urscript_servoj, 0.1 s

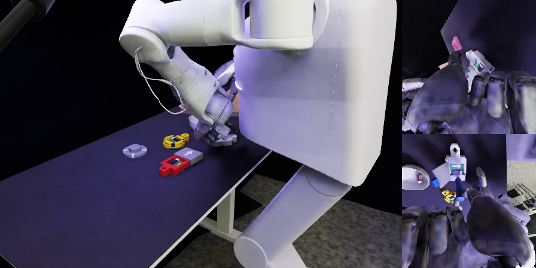R joints 138 -12 -78 128 -58 -37 -23, 346 -96 152, 1 7 -100, -95 -30 -3, 17, tips -42 -85 195, -39 -108 194, -21 -78 100, -1 -80 94, 19 -82 88. L joints 92 -18 -47 106 -20 -41 -16, 313 -68 49, -23 -72 -66, 85 19 -50, 83, tips -44 57 202, -44 155 201, -12 79 104, 7 80 96, 27 83 87. Camera -261 777 498, 57 -72 -40, -78 -62 0
servoj([2.4087, -0.2077, -1.3596, 2.2343, -1.0173, -0.6495, -0.3991]) # right
rq_move(210) # right
set_thumb([-0.042, -0.085, 0.195]) # right
set_index([-0.039, -0.108, 0.194]) # right
set_middle([-0.021, -0.078, 0.100]) # right
set_ring([-0.001, -0.080, 0.094]) # right
set_little([0.019, -0.082, 0.088]) # right
servoj([1.6101, -0.3109, -0.8212, 1.8414, -0.3470, -0.7242, -0.2796]) # left
rq_move(32) # left
set_thumb([-0.044, 0.057, 0.202]) # left
set_index([-0.044, 0.155, 0.201]) # left
set_middle([-0.012, 0.079, 0.104]) # left
set_ring([0.007, 0.080, 0.096]) # left
set_little([0.027, 0.083, 0.087]) # left

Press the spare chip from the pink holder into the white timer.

servoj([2.4140, -0.2106, -1.3608, 2.2371, -1.0167, -0.6479, -0.3963]) # right
rq_move(255) # right
set_thumb([-0.043, -0.085, 0.195]) # right
set_middle([-0.021, -0.078, 0.099]) # right
set_little([0.019, -0.083, 0.088]) # right
servoj([1.6092, -0.3102, -0.8239, 1.8409, -0.3411, -0.7191, -0.2881]) # left
rq_move(26) # left
set_thumb([-0.044, 0.058, 0.202]) # left
set_index([-0.043, 0.154, 0.201]) # left
set_little([0.027, 0.082, 0.087]) # left
